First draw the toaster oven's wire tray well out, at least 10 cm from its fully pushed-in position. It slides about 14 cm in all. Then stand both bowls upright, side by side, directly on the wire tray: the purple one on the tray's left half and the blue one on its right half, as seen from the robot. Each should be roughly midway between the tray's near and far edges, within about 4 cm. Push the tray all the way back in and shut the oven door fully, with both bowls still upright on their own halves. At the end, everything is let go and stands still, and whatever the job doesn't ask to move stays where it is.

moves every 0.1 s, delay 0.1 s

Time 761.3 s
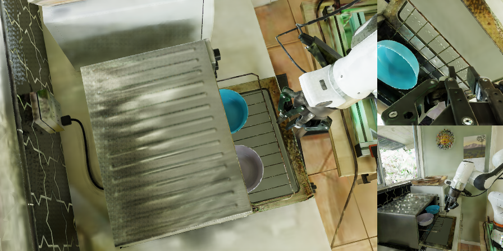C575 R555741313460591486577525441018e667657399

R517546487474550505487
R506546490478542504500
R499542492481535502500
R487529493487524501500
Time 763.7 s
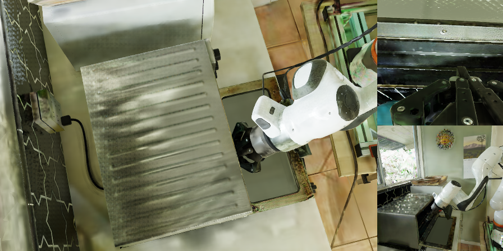C575 R520760297440578485525501403000e640653358

R494493496
R495495498
R496495499
R496495499
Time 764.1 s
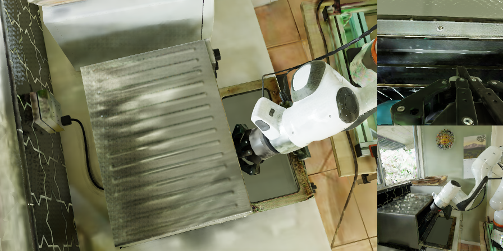C575 R520759296440578485524500403000e639653358

R496495499
R496495499
R496495499
R496495499
R496495499
R496495499
R496495499
R504494499
R511494499
R532494497
R551495496
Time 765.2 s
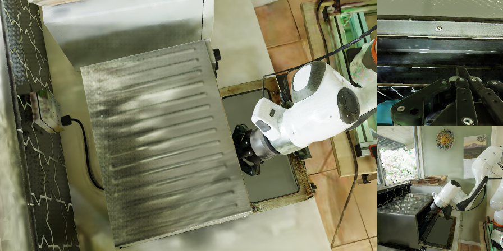C575 R521759295440578484524499403000e641653358

R575501492501500502500
R593508493502500503500
R602511496503502503500
R603511500503503504500
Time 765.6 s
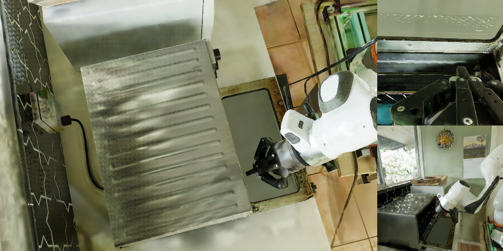C575 R539758285440578480528497404000e653653359

R600510502502504505500
R596509502502504505500
R584516505502504505500
R571522506501504504500
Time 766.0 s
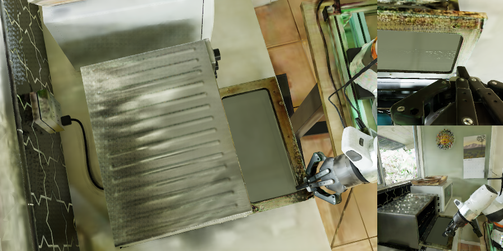C575 R569760278438576481528498404000e675658364

R548536511501504503500
R530547514501504502500
R511554517501504501500
R497555516501503500500
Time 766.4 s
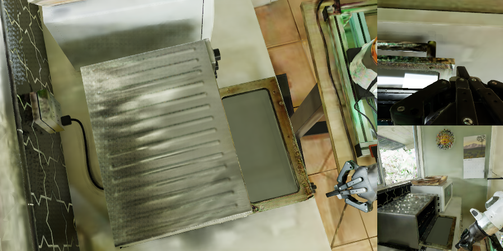C575 R586769275435574482527500404000e686664366

R484544514e498512455
R476532511
R474517508
R475506503
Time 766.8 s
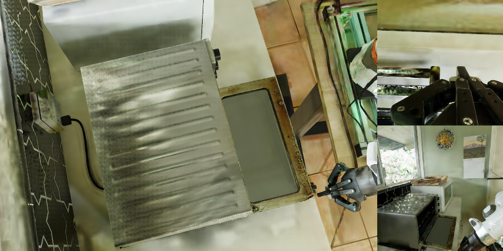C575 R583782276435574484525500403000e686667354

R484495503
R493488503
R499481505
R500474507
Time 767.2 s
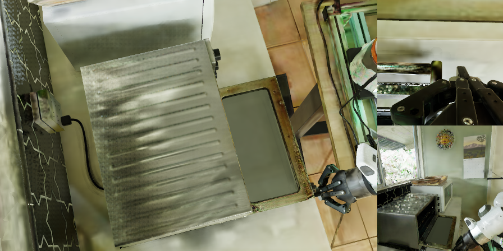C575 R578781275435574483524499403000e684667350

R496460507
R493450507
R486444506
R482444505
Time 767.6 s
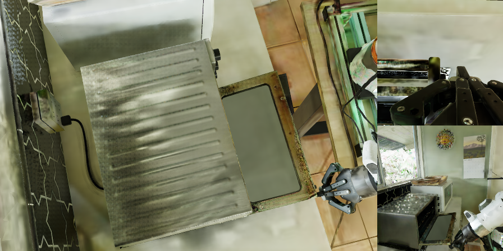C575 R576768274434573483524499403000e683664358

R476448504502499497500
R473453503502499497500
R469460502503499496500
R466465500503499496500
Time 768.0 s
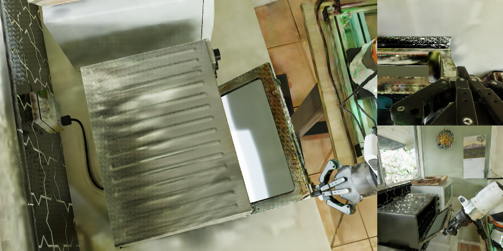C575 R568749272432571482524498403000e680660366

R467475499503499495500
R467482498503499495500
R466490499503499495500
R465495499504499496500
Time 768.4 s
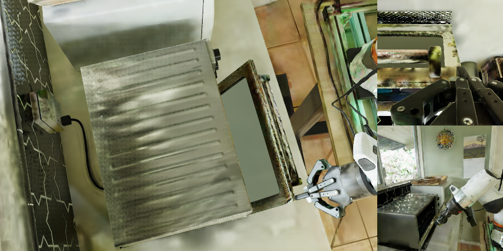C575 R557737270432571482523498403000e674657365

R469500500504498496500
R474503500504498496500
R485509502504498496500
R494512503504498496500
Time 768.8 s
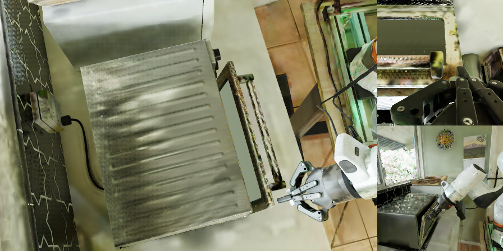C575 R547732268432572482523497403000e666655363

R501514505504499496500
R504515506504499497500
R505515508504499497500
R504515508504499497500
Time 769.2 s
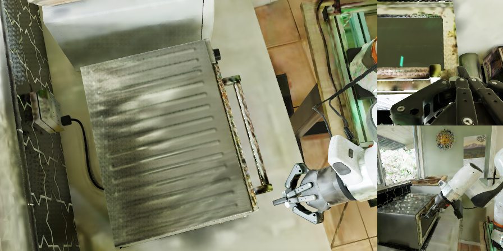C575 R545732267433572482524497403000e663654362

R504513508503499498500
R503510506
R503507504
R503503502
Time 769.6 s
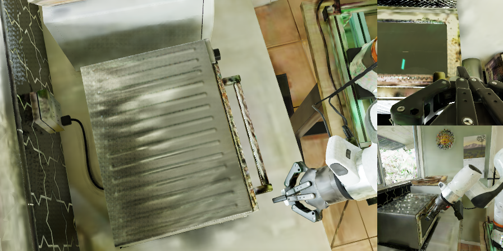C575 R546735269435574484524500403000e663654362

R502500500
R502499499
R502498499
R502498499
